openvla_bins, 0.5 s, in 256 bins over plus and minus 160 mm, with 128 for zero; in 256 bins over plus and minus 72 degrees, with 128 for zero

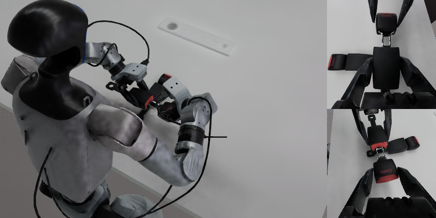R 15 3 1130, -50 6 86, 70 -56 45, 53. L -64 -31 1170, 60 74 32, -52 66 -55, 51. Camera 954, -1 -63 -77

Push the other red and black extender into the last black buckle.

108 119 138 127 129 129 36 126 127 132 128 126 128 27
